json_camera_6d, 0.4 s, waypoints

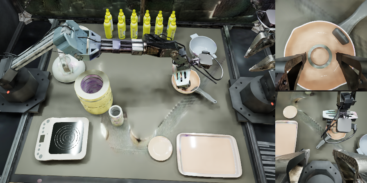R 332 -86 579, -52 41 75, 0 -88 48, 43. L 198 -42 834, 39 47 79, -4 87 -49, 54. Camera 730, 2 -48 -88
{"right": {"position": [0.332, -0.086, 0.579], "rotation": [-0.853, -0.251, -0.458, 0.003, -0.879, 0.476], "gripper": 0.043}, "left": {"position": [0.198, -0.042, 0.834], "rotation": [0.918, -0.166, -0.359, -0.036, 0.869, -0.493], "gripper": 0.054}}

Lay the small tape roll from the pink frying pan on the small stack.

{"right": {"position": [0.332, -0.086, 0.579], "rotation": [-0.854, -0.251, -0.457, 0.003, -0.879, 0.477], "gripper": 0.044}, "left": {"position": [0.198, -0.044, 0.836], "rotation": [0.918, -0.167, -0.359, -0.034, 0.869, -0.493], "gripper": 0.055}}
